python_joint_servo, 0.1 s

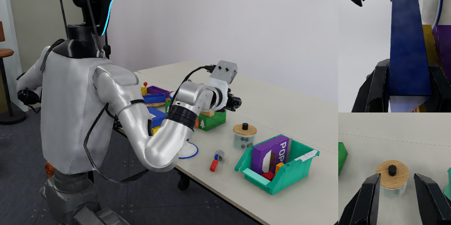R joints -5 -50 -44 -40 80 68 -14, 286 -239 172, 92 13 -38, 14 -99 -2, 30. L joints 9 51 -25 -20 70 -25 30, 167 35 60, 47 -88 0, -1 -1 -100, 24. Camera -430 -789 526, 61 68 -40, 75 -67 0
right.servo_j([-0.091, -0.871, -0.761, -0.695, 1.392, 1.188, -0.238])
right.gripper.move(0.030)
left.servo_j([0.154, 0.894, -0.436, -0.357, 1.224, -0.444, 0.518])
left.gripper.move(0.024)

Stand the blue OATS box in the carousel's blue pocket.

left.servo_j([0.154, 0.897, -0.434, -0.362, 1.218, -0.443, 0.514])
left.gripper.move(0.000)
